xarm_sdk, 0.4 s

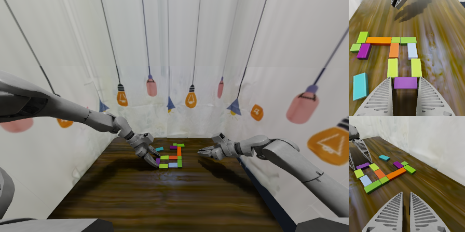R 363 -149 69, 51 57 -64, 75 -66 0, 15. L 333 132 24, -1 -57 -82, -100 1 0, 65. Base. Camera -122 25 585, 89 -1 -45, 0 -100 1
right.set_servo_cartesian([363.0, -149.2, 69.2, 179.7, -50.0, 48.7])
right.set_gripper_position(106)
left.set_servo_cartesian([332.8, 132.1, 24.4, -180.0, -34.9, -90.9])
left.set_gripper_position(463)
base.move(0.0, 0.0, 0.0)

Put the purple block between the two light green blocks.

right.set_servo_cartesian([363.2, -149.4, 69.0, 179.7, -50.0, 48.6])
right.set_gripper_position(116)
left.set_servo_cartesian([334.1, 133.3, 43.8, -179.9, -35.0, -90.9])
